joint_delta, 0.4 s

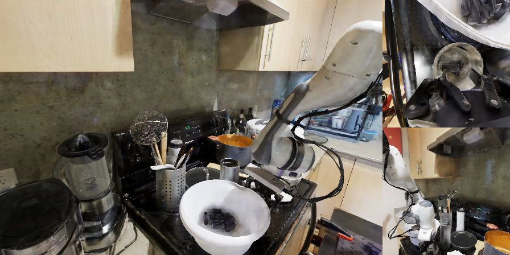R joints 35 12 -23 -153 67 168 39, 414 37 29, 12 16 -98, 99 -6 12, 50. Camera 192 677 548, 64 -71 -31, -74 -68 3

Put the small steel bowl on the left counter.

R496439463469370482485499
